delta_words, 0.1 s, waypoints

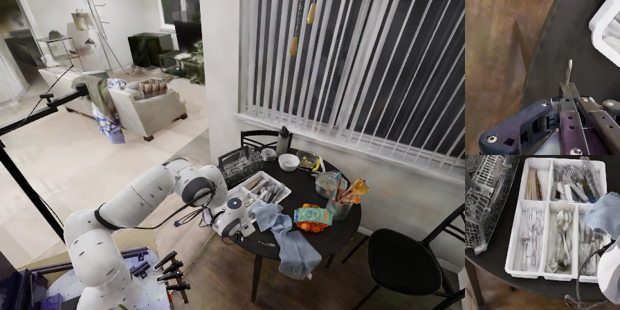R 80 1169 770, 20 97 13, 24 -18 95, 3. Camera 1229, 0 61 79, 100 0 0

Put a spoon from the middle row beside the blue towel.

R right 7 down 31 near 4 cw 2 tipright 1 close 3
